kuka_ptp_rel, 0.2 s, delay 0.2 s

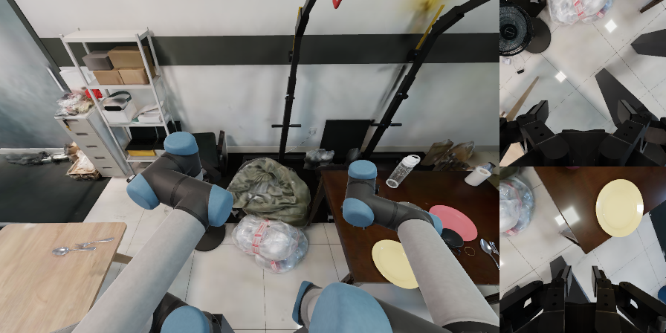R joints -205 -106 131 -116 -108 6, 334 -346 324, -12 -28 -95, -50 -81 31, 26. L joints -204 -116 116 -88 -89 19, 326 257 445, -3 4 -100, -68 -73 -1, 85. Camera -49 71 1048, 69 1 -72, 0 -100 -1

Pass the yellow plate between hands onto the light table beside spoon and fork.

R: PTP_REL {A1 -1.17, A2 10.50, A3 3.89, A4 -17.55, A5 -5.53, A6 -5.66}
R: GRIP(26.3)
